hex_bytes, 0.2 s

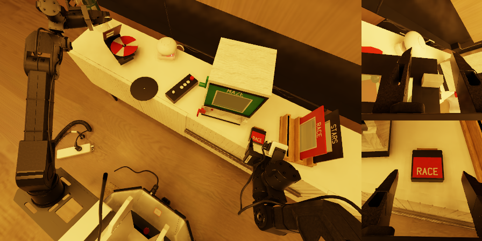R 283 574 139, 33 47 82, 93 -1 -37, 70. L -288 458 630, 92 18 35, 33 -82 -47, 41. Camera 919, 0 92 38, 100 0 0

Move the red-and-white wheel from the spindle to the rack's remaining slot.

8008008008008008004E084C7F27D980C8227F8960
